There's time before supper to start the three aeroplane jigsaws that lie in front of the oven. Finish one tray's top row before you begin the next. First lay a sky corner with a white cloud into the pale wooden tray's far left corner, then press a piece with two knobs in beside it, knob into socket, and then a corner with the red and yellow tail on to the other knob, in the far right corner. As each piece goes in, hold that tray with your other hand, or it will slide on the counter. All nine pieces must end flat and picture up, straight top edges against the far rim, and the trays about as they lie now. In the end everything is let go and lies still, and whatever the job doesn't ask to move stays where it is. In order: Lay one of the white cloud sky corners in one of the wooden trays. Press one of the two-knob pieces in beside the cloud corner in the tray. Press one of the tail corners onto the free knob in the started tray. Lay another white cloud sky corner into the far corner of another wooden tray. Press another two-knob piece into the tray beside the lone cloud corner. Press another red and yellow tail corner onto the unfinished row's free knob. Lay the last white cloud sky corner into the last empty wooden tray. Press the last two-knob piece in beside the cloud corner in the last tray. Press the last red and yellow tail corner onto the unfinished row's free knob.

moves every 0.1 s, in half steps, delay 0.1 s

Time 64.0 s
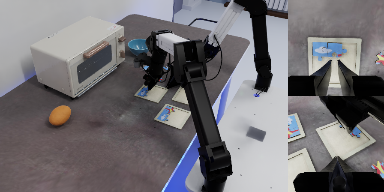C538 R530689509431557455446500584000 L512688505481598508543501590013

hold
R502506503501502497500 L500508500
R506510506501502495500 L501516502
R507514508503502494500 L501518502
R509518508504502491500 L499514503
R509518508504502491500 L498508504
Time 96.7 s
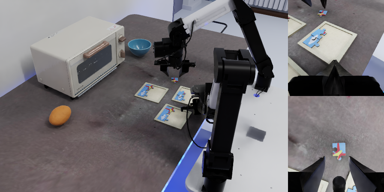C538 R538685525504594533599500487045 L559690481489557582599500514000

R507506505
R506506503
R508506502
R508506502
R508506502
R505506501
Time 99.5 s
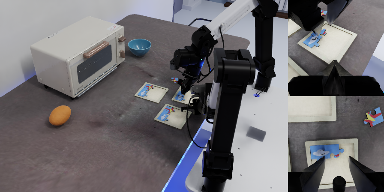C538 R549687500482597514547496588045 L559690481489557582599500514000

R492494486496494505500
R491494489496496505500
R492494491496498505500
R492494491496498505500
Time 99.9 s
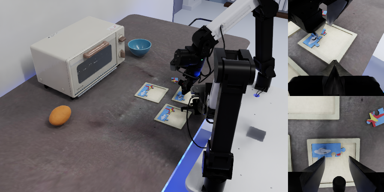C538 R549687500482598513545496589045 L559690481489557582599500514000

R491494492496498505500
R493494492495498503500
R497496495
R496498498
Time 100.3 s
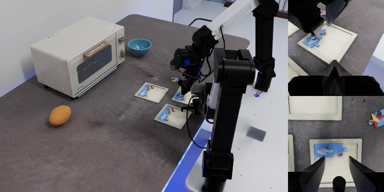C538 R548687499481598511545499589045 L559690481489557582599500514000

hold
hold
hold
R498500501497500495460
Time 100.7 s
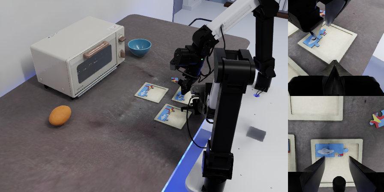C538 R548687499480597511545499590045 L559690481489557582599500514000

R496502500494500490460
R497506502490498478469
R498510504487498470489
R502510503488498472500
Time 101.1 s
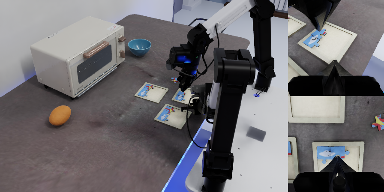C538 R545687499490599504545500589000 L559690481489557582599500514000

R505510501491498477500
R507506500494498482500
R506506499497498488500
R506504499499500494500
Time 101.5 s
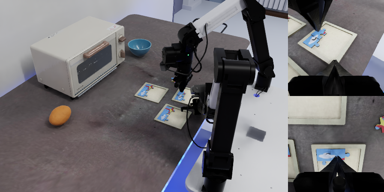C538 R545687499500600500544500590000 L559690481489557582599500514000

R504504500
R504504500
R504502500
R505502501
R503502501
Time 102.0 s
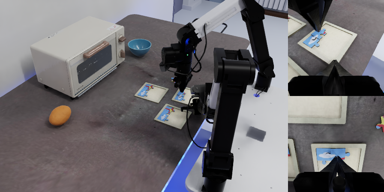C538 R546688499501600500544500590000 L559690481489557582599500514000

hold
hold
R500504500 L501506497497500499500
R500510500 L501510495495502499500
R500512500 L502512492492502498500
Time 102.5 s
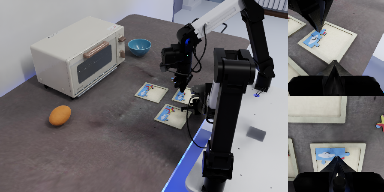C538 R546688499501600500544500590000 L559690481489557581599500514000

R500512500 L505516488492502498500
R498508501 L506516490492502498500
R497506502 L504514491494502497500
R495506503 L504514491494502497500
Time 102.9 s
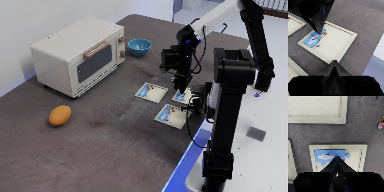C538 R546690499502600500544499590000 L559690481489557581599500514000

R495504503 L504514491494502497500
R493502504 L504514491494502497500
R491502505 L504514491494502497500
R490502506 L504514491494502497500
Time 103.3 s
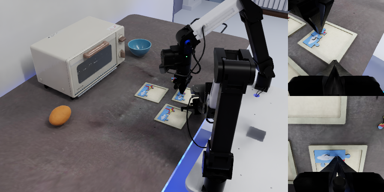C538 R546690500503600499544500590000 L559690481489557581599500514000

R490502506 L504514491494502497500
R490500506 L504514491494502497500
R490498506 L504514491494502497500
R491492505 L504510495496502498500
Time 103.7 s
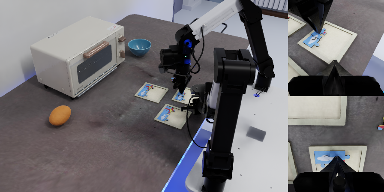C538 R545690500503600499545500590000 L559690481489557581599500514000

R493484504 L503504498499502498500
R505484497510498517540 L504500500502502499500
R517486493520498535540 L504496502
R515488489519500537535 L502496503
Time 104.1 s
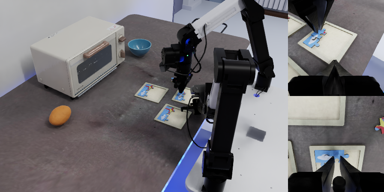C538 R547688499494600504543498590031 L559690481489557582599500514000

R501490495515502533515 L502502499
R495492503508504521500
R492494502503502510500
R492494502
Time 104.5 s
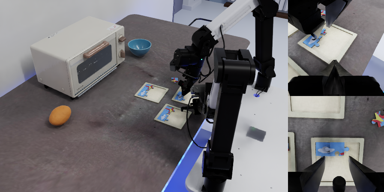C538 R548687498481598510543499590045 L559690481489557581599500514000

R497496502
R497496502
R497496502
R497496502
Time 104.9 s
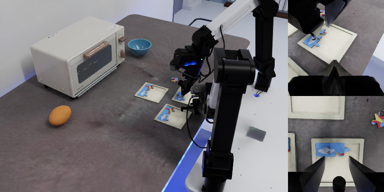C538 R548687499481598510543499590045 L559690481489557581599500514000

R498496501
R497498499
hold
hold
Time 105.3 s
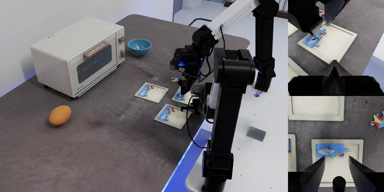C538 R548687499480597510544499590045 L559690481489557581599500514000

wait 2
R502502499497500495467
R506504499496500489467
R511506496490500478480
R515510494486500471500
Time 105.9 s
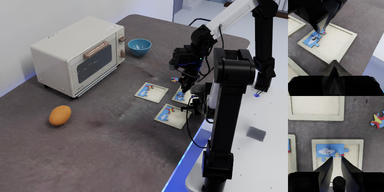C538 R548687498486599508544499590013 L559690481489557581599500513000

R515510494486500471500
R515508494489498477500
R513504495491498484500
R510502497493498488500
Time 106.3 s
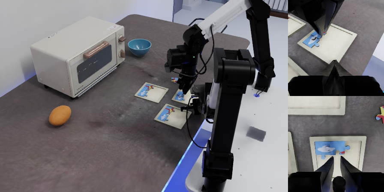C538 R549688498498600502545499589013 L559690481489557581599500513000

R505502497496498493500
R505502497
R505502497
R505502497
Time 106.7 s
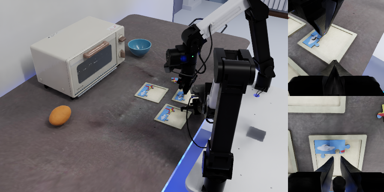C538 R550688497500600501545499590013 L559690481489557581599500513000

R503502498
hold
hold
hold
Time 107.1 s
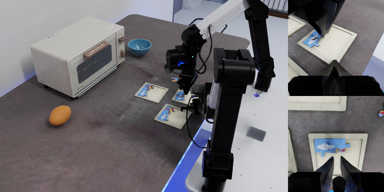C538 R550688497502600500544499590013 L559690481489557581599500513000

R498508501 L501506497
R498516501 L501510495496500500500
R498518501 L500510493495500499500
R500516500 L501516490490500499500
R499510503 L501514490493500500500
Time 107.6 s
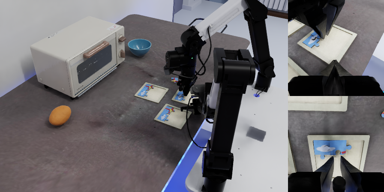C538 R550690497502600500544499590013 L559690481489558581599500513000

R498506504 L501514490493500500500
R496506505 L501514490495500499500
R491504505 L501514490495500499500
R490504506 L502514492495500499500
